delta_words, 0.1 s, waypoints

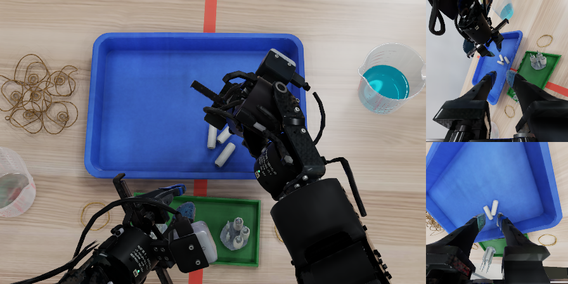R 31 841 314, -14 95 27, 84 26 -48, 22. L -36 749 179, 49 52 70, 33 63 -70, 20. Camera 900, 0 95 32, 100 0 0

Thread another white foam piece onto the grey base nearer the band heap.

R right 1 down 3 away 1 tipright 1 open 1 L down 2 near 2 tipaway 0 open 1
